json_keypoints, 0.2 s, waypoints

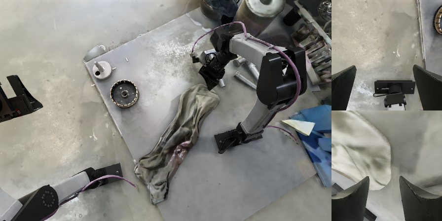R 268 -283 33, -20 38 -90, 60 -68 -42, 45. L 281 378 308, 45 0 -89, 1 -100 0, 87. Camera 73 -3 784, 18 -5 -98, -27 -96 0
{"right": {"points": [292.7, -328.8, 140.9, 249.0, -261.2, 46.2, 287.9, -305.7, 18.8]}, "left": {"points": [226.6, 377.5, 415.6, 281.4, 324.4, 308.7, 279.9, 431.4, 308.3]}}

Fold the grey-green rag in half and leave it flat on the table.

{"right": {"points": [293.4, -324.6, 127.1, 248.8, -255.4, 34.1, 287.6, -298.1, 5.9]}}
